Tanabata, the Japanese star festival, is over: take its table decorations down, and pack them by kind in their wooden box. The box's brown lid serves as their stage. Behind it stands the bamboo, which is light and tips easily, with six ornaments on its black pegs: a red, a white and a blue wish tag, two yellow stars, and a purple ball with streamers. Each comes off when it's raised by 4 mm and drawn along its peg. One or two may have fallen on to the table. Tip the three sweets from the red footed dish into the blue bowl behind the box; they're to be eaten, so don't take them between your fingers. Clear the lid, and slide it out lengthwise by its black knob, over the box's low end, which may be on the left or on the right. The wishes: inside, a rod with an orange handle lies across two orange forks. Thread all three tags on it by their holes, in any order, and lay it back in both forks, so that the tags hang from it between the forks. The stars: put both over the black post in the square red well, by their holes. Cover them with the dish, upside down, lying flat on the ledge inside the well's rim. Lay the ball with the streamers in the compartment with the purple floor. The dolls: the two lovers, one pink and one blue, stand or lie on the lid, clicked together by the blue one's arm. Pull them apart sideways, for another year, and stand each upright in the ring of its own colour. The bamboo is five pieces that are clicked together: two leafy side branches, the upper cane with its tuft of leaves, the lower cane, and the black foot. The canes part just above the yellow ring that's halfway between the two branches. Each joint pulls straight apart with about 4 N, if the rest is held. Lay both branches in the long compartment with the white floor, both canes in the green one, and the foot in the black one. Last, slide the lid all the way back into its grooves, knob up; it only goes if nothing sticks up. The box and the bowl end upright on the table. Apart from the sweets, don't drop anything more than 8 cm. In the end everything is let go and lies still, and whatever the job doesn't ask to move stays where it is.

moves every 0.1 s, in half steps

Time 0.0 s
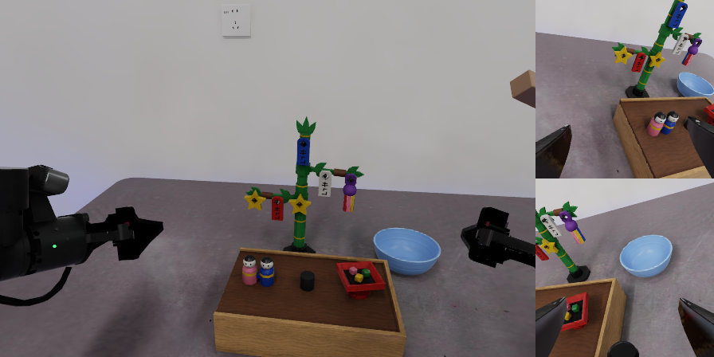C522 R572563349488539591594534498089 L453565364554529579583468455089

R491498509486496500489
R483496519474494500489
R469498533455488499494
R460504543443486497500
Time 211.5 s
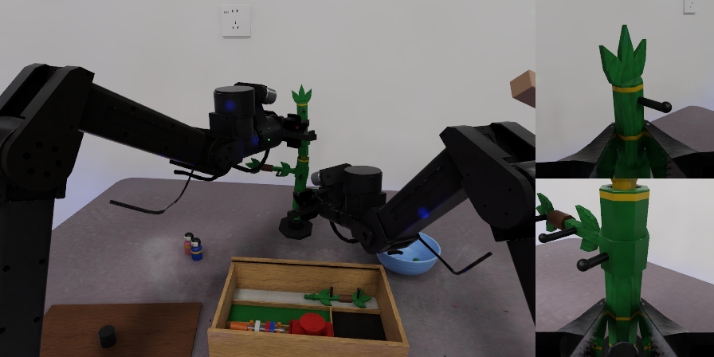C522 R517582429448511584585498553024 L518542427570498572572496430020

R504594485472500490490 L503562504
R506584485474500490490 L505566503
R504574485476498492490 L505572503
R500568486479498493490 L505578503495498505490
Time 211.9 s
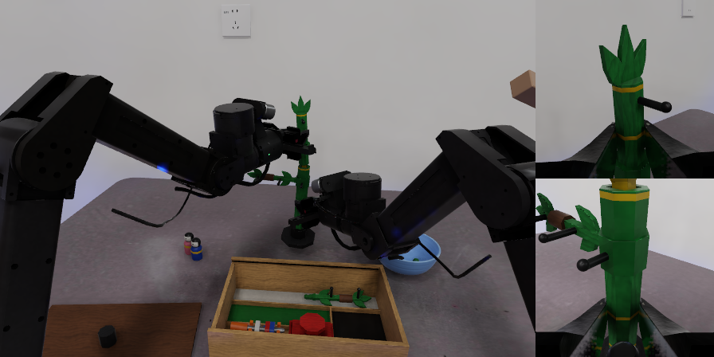C522 R518586429449516584585499552024 L519547427570493571571497430020

R498560486481498493490 L505586505491498508490
R498548486481498493490 L503560504491498508490
R495538485481496495490 L503536504491498508490
R495532483481496495490 L502518502491498508490
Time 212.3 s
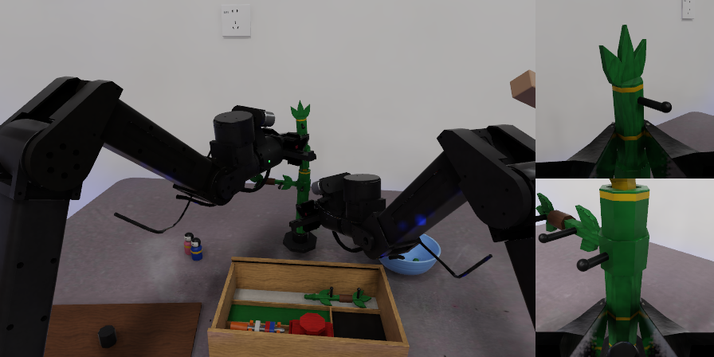C522 R519588428450519584586499551024 L519548427570490571571497430020

R495528483481496495490 L500506502493498507490
R495532483481496493490 L500498502493498507490
R497542480479496493490 L499496504495498505490
R497554480474496492490 L499498504495498505490
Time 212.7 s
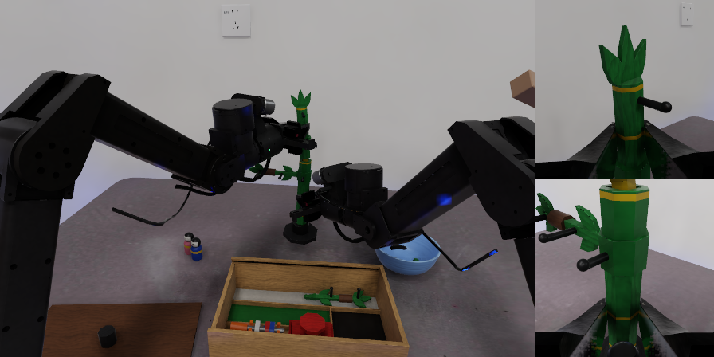C522 R519582428450519584586499551024 L519543427570490571571497430020

R496562478474496492490 L499494504496498503490
R496568478472496490490 L498488502
R496572476470496491490 L496484503500498502490
R498578476470496491490 L496480503
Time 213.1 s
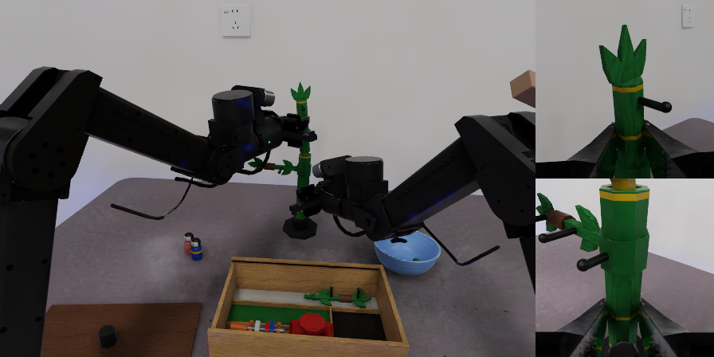C522 R518579428450519584586499551024 L519540427569490571571497430020

R498584478470498491490 L496478503
R497586480476496492490 L498480502497498505490
R497590484481496493490 L498480502493498507490
R496592486483496495490 L498478502491498508490
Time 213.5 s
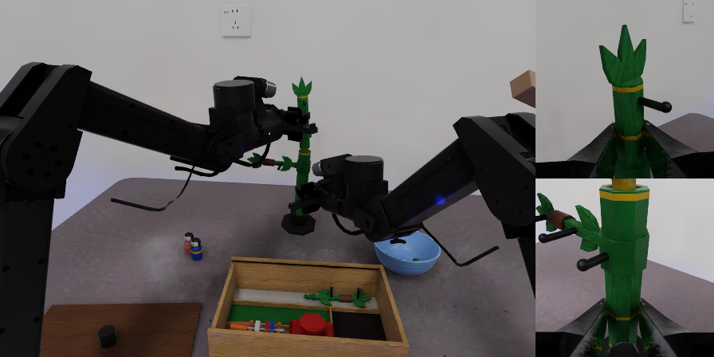C522 R518577429449514585586498552024 L519538427570496572571496430020

R496594486483496493490 L498476502493500507490
R500596486476496492490 L498478500
R501598484472498490490 L496480501
R503600483468498489490 L496482501
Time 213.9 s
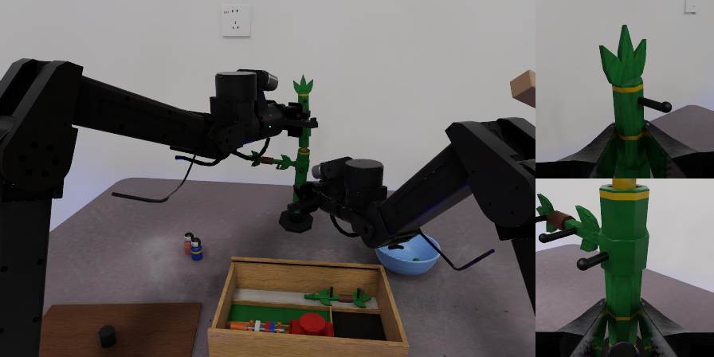C522 R517577429448509585585497552024 L519537428570501572572495430020

R503600483468498489490 L498482498
R503602483468498489490 L498480498
R503602483468498489490 L498482498
R503602483468498489490 L498484498
R503604481468498489490 L498486500
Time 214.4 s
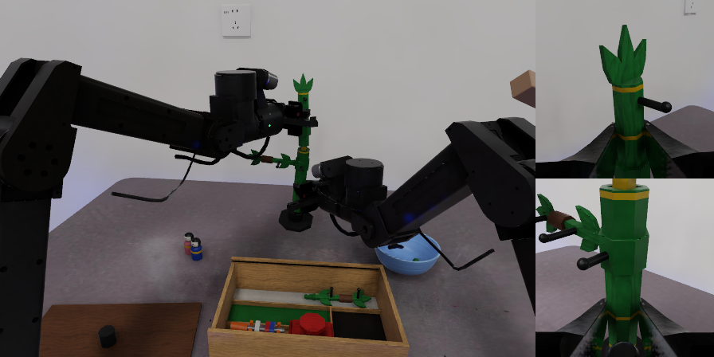C522 R517576429448508585585497552024 L519537428570501572572496430020

R503606481468498489490 L498488500
R503606481466498487490 L498490500
R503608481466498487490 L498492500
R503610481466498487490 L498492500
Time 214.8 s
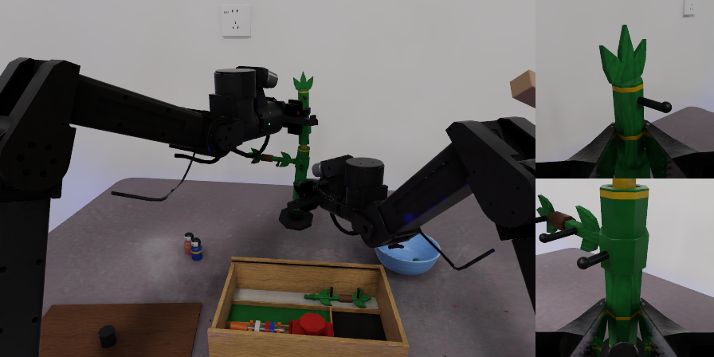C522 R517575429448507585585497552024 L519536428570500571571496430020

R503612481464498488490 L498496500
R503612483464498488490 L498496500
R503624481464498488490 L500516502
R503638481464498488490 L500536502
R503636481464498488490 L502554502
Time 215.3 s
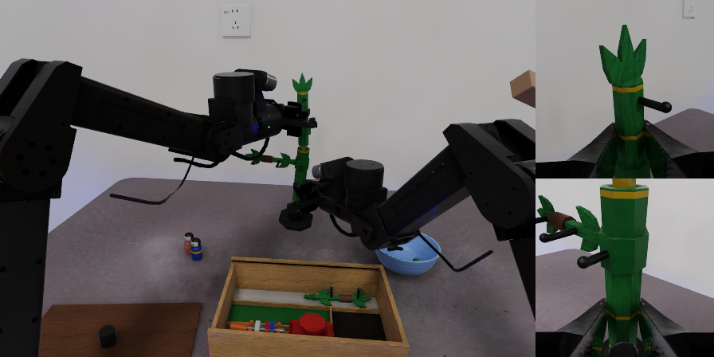C522 R517577430448506585585496552024 L518537427570498572572497430020

R505626481464498488490 L505564503
R505618481464500488490 L507568503
R505608481466498487490 L507578503
R503602481468498489490 L507590503493500505490
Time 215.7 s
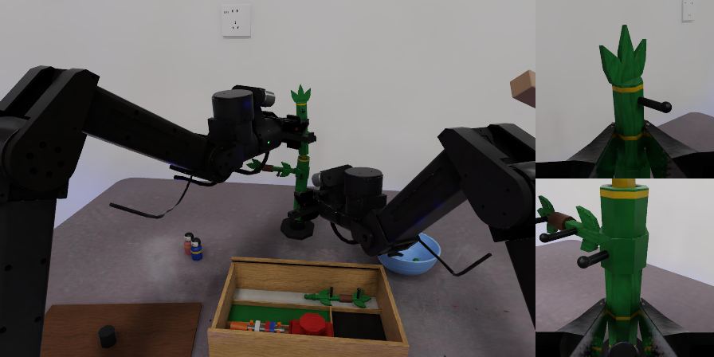C522 R517581429449509585585497552024 L518541427570493571571497430020

R499594482470498489490 L507600505489500508490
R497584482472496490490 L507604505487500508490
R497576484474496492490 L507608505485500510490
R492532485487494496490 L509624507473500519490
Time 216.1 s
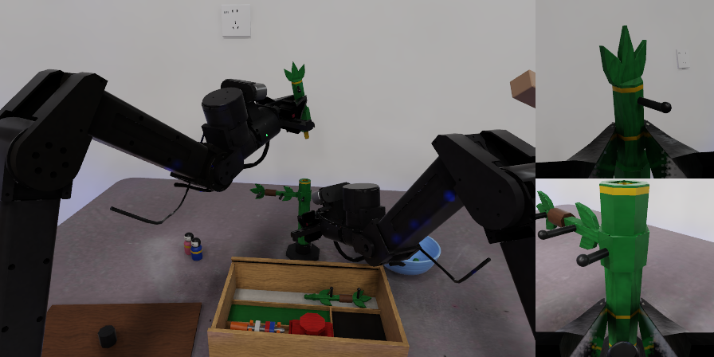C522 R520595428451525583586501551024 L516528425566468567572501430020

R489486492498494498490 L520676521451500536490
R491482491496496499490 L522672525447500537490
R491480491 L522660525449500537490
R491476493498496500490 L525658526449500537490
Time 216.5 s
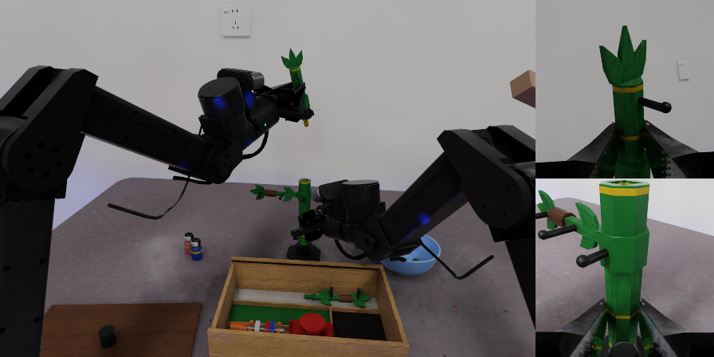C522 R520595427451530582586502551024 L515522424565464567572501431020

R489472494498496500490 L527662528447502537490
R489474496 L527668530448502539490
R489476496500496500490 L529670532448502539490
R489476498 L530672536447502537490
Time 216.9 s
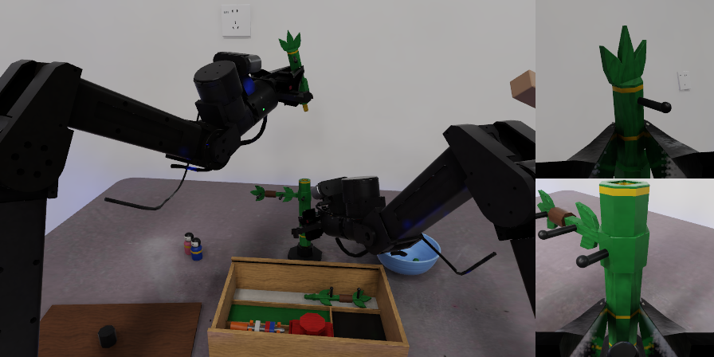C522 R520594426452534581586503551024 L514515423564461566572502431020

R491476495502496502490 L530672538447500537490
R491476495502496502490 L530672538449500537490
R491474495500498500490 L533670539449502537490
R491476497 L535670541449502537490
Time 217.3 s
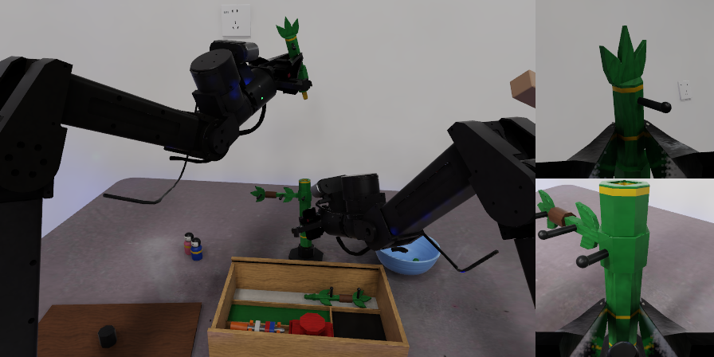C522 R520594425452537580586503550024 L513509422563458565572502431020

R489476498500496502490 L535668543447502537490
R490476500 L536672545446502539490
R489476498 L538676549444502539490
R490476502511496504490 L542684550440502544490
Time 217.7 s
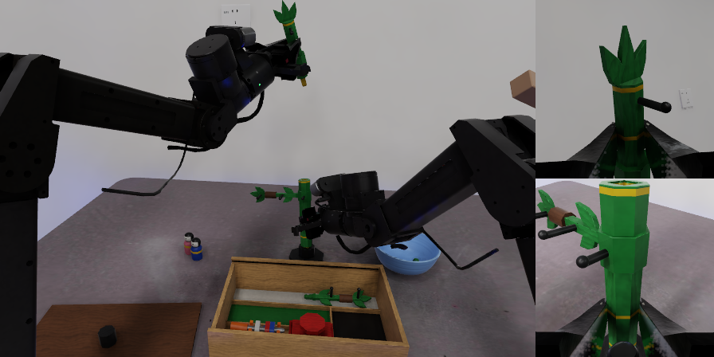C522 R520594425453538579587503550024 L512503421563456564572502431020

R489476506515496506490 L544692550437502547490
R487476510517496507490 L544694550433502547490
R486476512519496507490 L544696550433502549490
R488474512521496507490 L544698548433502549490
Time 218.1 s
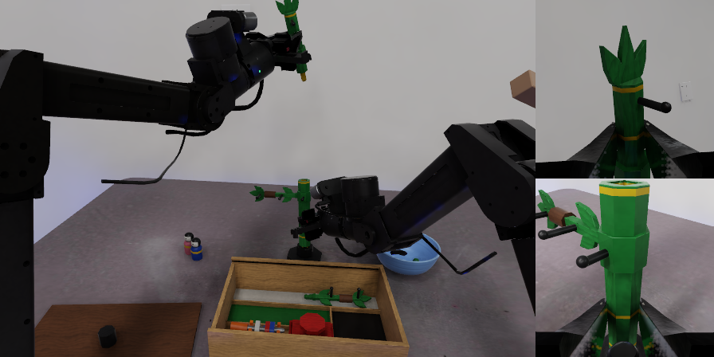C522 R519594425451533581586502551024 L513501422565463567572501431020

R488474512522496509490 L544700546433502549490
R489474510517496507490 L543702544437502547490
R491474508513496504490 L541706542440502542490
R493474505511498502490 L539708542444502541490
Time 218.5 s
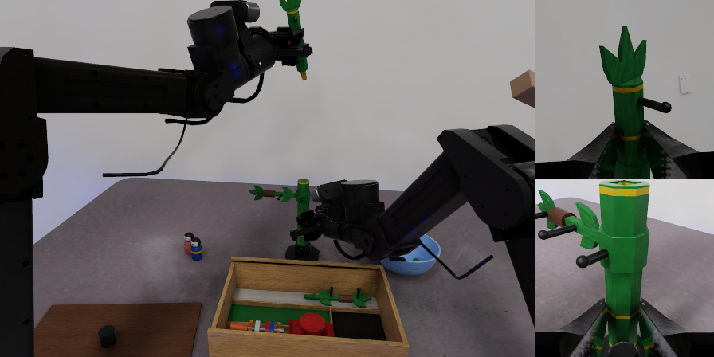C522 R519595426450529582586502551024 L514500423566468568572501431020

R493474505511498502490 L537706541444502541490
R495474505511498502490 L539706540444502539490
R495474505511498502490 L537706543444502539490
R495474505511498502490 L532678533451502536490
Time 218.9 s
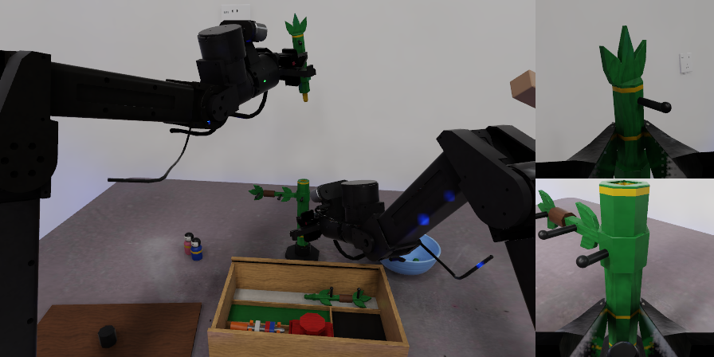C522 R519595426450529582586502552024 L516512426568479570572499431020

R495476505509498503490 L519628517462502528490
R495476505509498503490 L509588509471500521490
R497480505507498503490 L507570507477500518490
R496484503 L505558505480500515490
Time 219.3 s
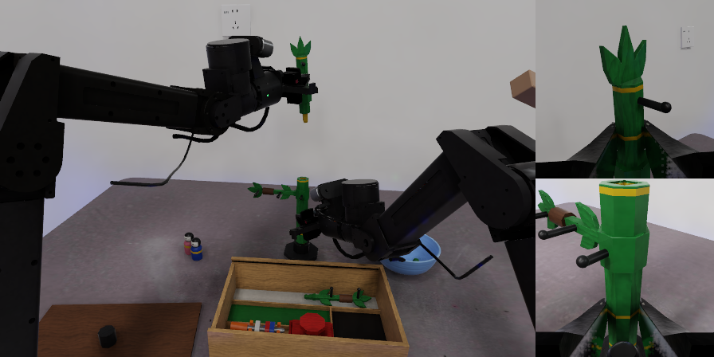C522 R518593427449527582585501552024 L518521427569490572572497430020

R498488502 L505546503484500511490
R500492502 L502534502489500508490
R500494502 L500520502493500505490
R500496500 L500510502
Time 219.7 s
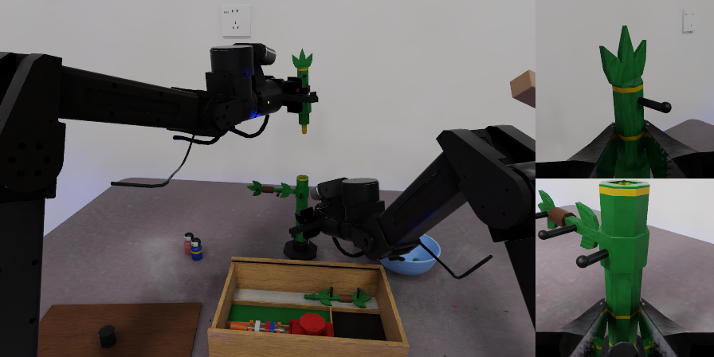C522 R518592427449526582585501553024 L518526427569496572572496430020

L500504500
hold
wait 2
R516486499500488498490 L491520483496500513490
R533472501500476498490 L483542468490502526490
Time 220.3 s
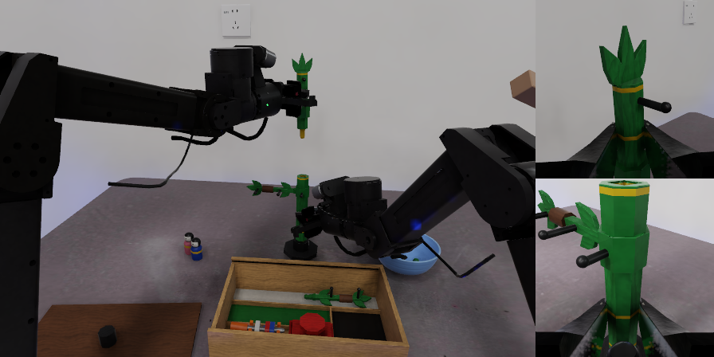C522 R519591427445526579582501557024 L517528426570502572572498430020

R548462498500468498490 L470570442483504543490
R551460492499466496490 L461590423480508554490
R534472482498470498490 L451598411479512558490
R521482480498476498490 L445598410479512558490
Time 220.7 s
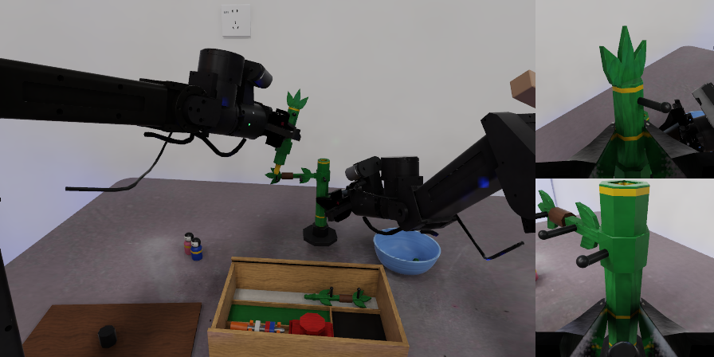C522 R529583426432525569571501570024 L509543411567533566567511426020

R508496485498486498490 L442594406478514554490
R501502492498494498490 L440590402480518552490
R497504496 L444594404478522554490
R497504496 L452596406475526557490
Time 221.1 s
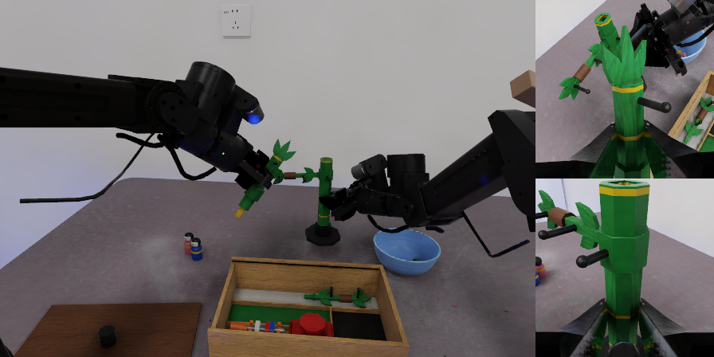C522 R530582425430525566569501573024 L498560393558563552552520417020

R497504496 L482602426473530561490
R497504496 L505604444472532563490
L521602456473536561490
L524598460473538561490
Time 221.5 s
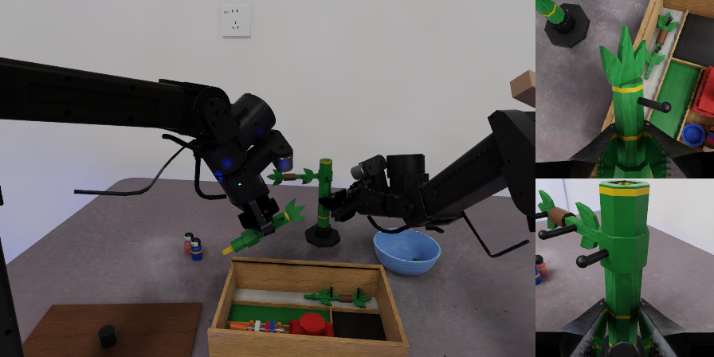C522 R530583425429526566568501573024 L501579384535589527525519405020

L522592458473540559490
L515590453473540559490
L505582455478536550490
L499574458481532544490
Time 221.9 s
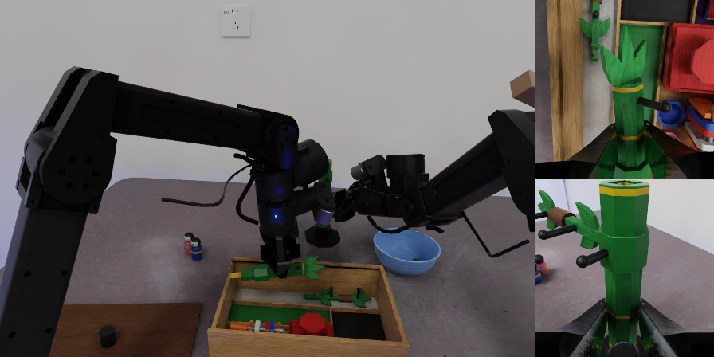C522 R529583425429526566568501573024 L505596376506599508497508400020

L496568474488520526490
L494570485492510513490
L493560495497504505490
L498550498
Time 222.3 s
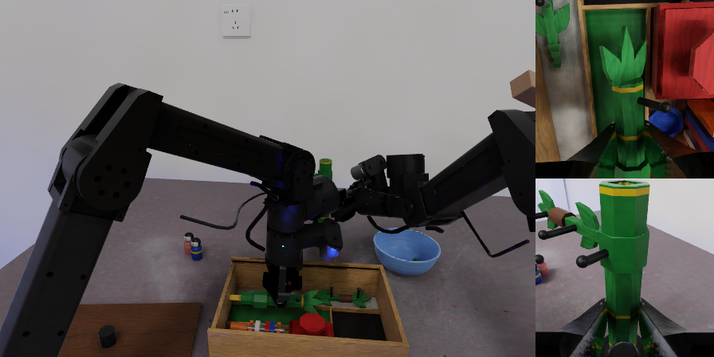C522 R529583425429526566568501573024 L504608374498600504490504401020

L498526500
L498512498
L495504497
L495504495
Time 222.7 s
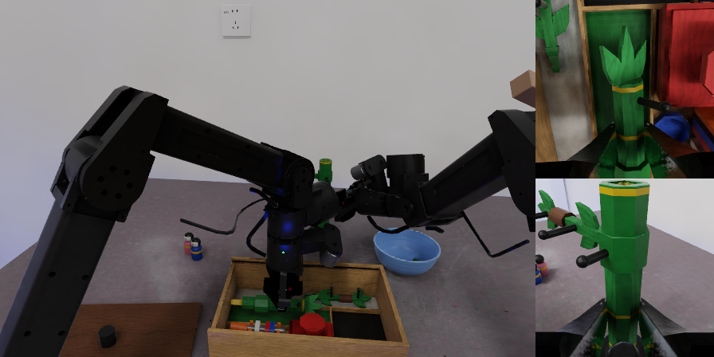C522 R529583425429526566568501573024 L505610374499600504490504401020

L495504495
L495504495
L495502497
L497502496
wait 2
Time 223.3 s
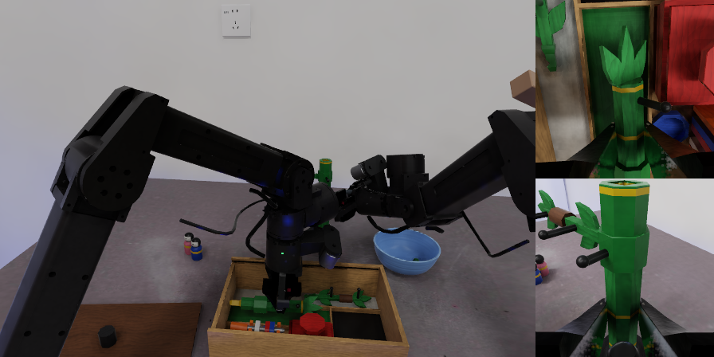C522 R529583425429526566568501573024 L504610374498600504490504401020

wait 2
L500510500
L502518500
L502524500
L504524501
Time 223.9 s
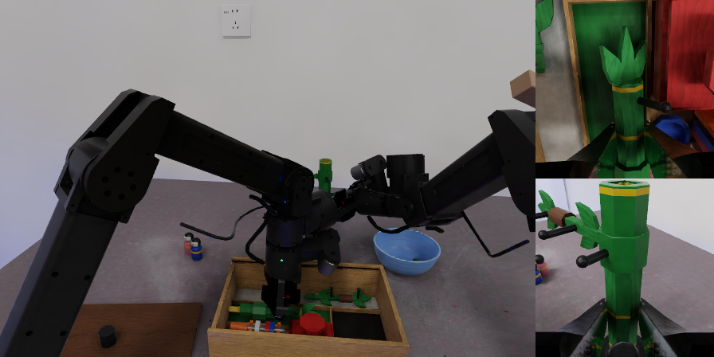C522 R529583425429526566568501573024 L504614373497600503490502401020

L504516501
L504506501
L504500501502500498514
L502502502502500498507
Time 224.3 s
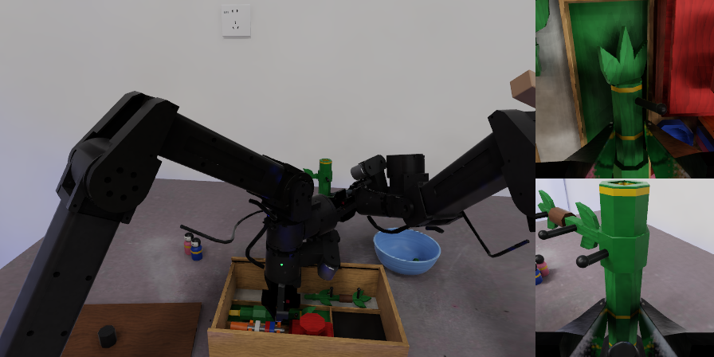C522 R529583425429526566568501573024 L504615374498600503490503401025

L502500502
hold
hold
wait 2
L502480498
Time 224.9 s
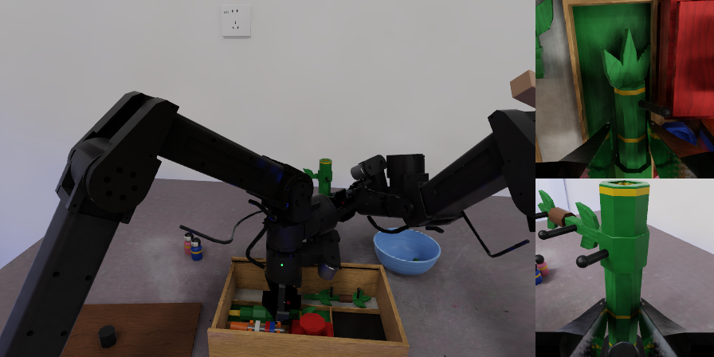C522 R529583425429526566568501573024 L504615374498600504490504401027

L502462498
L500446498
L498438502
L498448502
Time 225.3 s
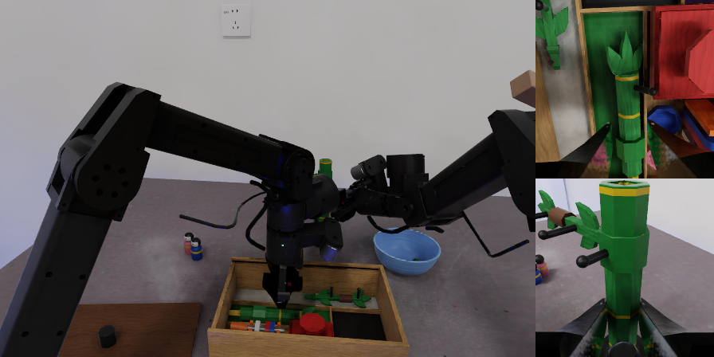C522 R529583425429526566568501573024 L505605374499600503489503401027

L498460500
L498480500
L498492500
hold
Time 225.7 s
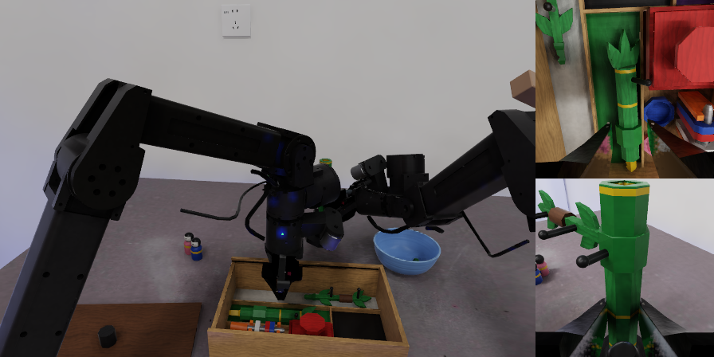C522 R529583425429526566568501573024 L504601373499600503489503401027

L501498504
L501498504
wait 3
L511480504515506494500
L523462504526512488500
L540436508545518475500
L547424513556522469500
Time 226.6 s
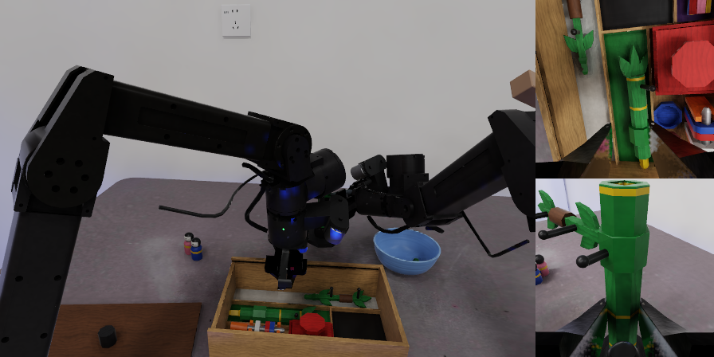C522 R529583425429526566568501573024 L508593373510597522483523404027

L553422538565524465500
L554432560568522467500
L544438582572516470500
L539434591574512472500
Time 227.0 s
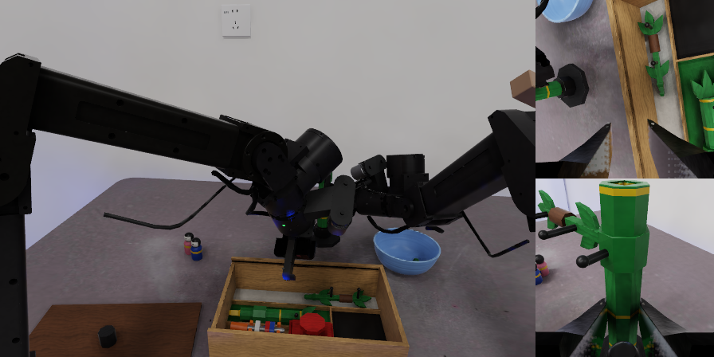C522 R529583425429526566568501573024 L516582383532576556480563425027

L521424594577504475500
L504414590579498475500
L492428603577490477500
L486444616577486477500
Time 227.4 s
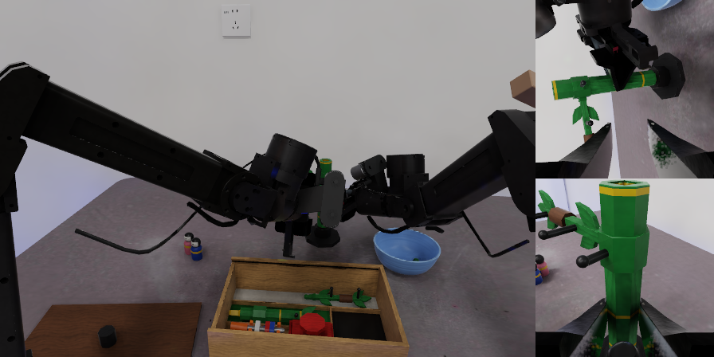C522 R529583425429526566568501573024 L517571401539538584491592463027

L475470609566484481500
L468482592556486485500
L468484566542488487500
L469488544533490491500
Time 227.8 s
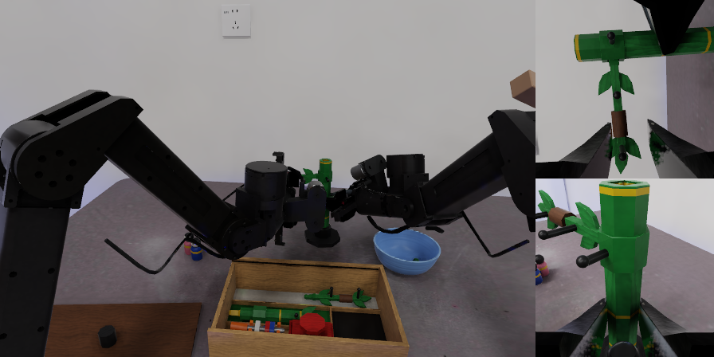C522 R529583425429526566568501573024 L511570417533507594500600492027

L485488519519496495500
L493492505510498496500
L498496500
hold
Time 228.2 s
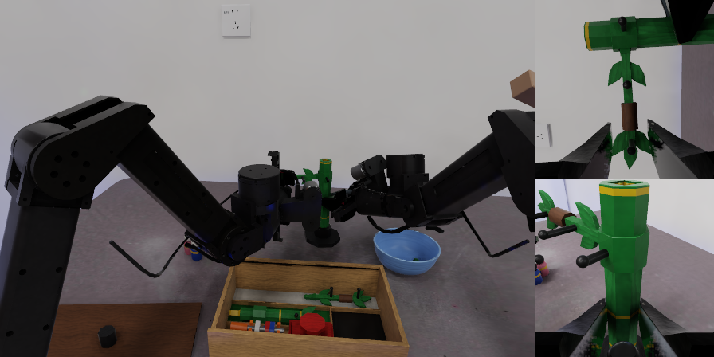C522 R529583425429526566568501573024 L510569419532501595502600498027

hold
hold
hold
hold
